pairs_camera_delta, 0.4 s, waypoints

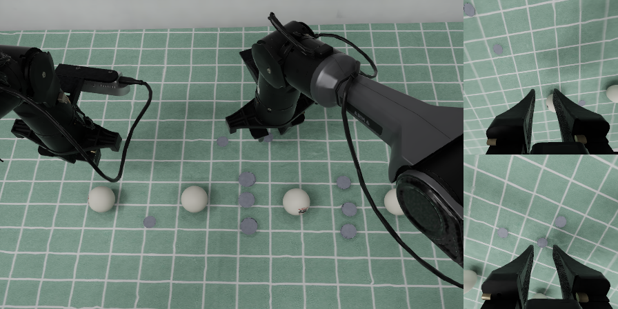R 62 -40 761, 0 36 93, 94 -33 12, 32. L -218 1 709, 4 40 92, 99 14 -11, 28. Camera 689, -4 -47 -88

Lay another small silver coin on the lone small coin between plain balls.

R: position x=-2 y=-2 z=+1 rotation rx=+0.7 ry=-0.6 rz=+0.7 grip=-1 | L: position x=-73 y=-61 z=+54 rotation rx=-2.5 ry=-4.2 rz=-7.9 grip=-1
